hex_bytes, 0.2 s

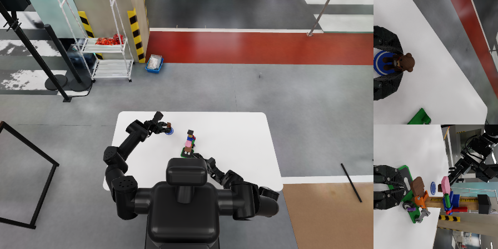R 55 1345 612, -64 26 72, 75 0 66, 3. L -125 1329 832, 56 69 47, 65 0 -76, 36. Camera 1384, 1 84 54, 100 -1 0

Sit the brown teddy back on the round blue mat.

8038037FD800800800FA07CF80283A800800800FF2
